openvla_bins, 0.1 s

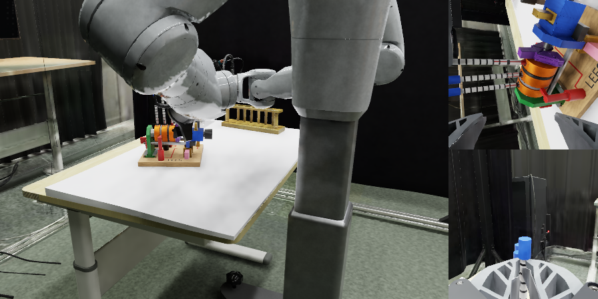R -143 -162 1057, -100 3 -4, -5 -27 96, 6. L -141 -82 977, -42 13 90, 23 97 -3, 59. Camera 389, 0 -95 -32

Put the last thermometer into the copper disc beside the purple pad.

128 129 128 128 128 128 1 128 128 128 128 128 128 195
